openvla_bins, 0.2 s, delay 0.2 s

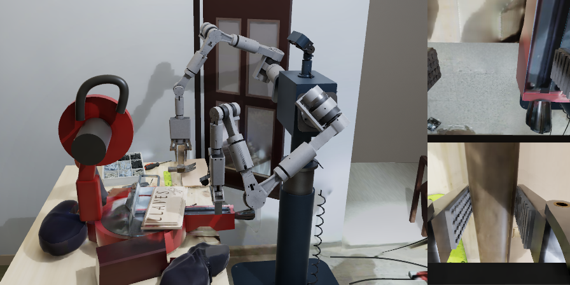R -154 73 2059, 0 94 35, 100 -2 4, 33. L 10 217 1451, 1 94 34, -11 -34 93, 81. Camera 838, 0 -94 -34

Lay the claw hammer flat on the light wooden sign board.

152 135 119 128 122 126 0 128 128 128 128 128 128 255
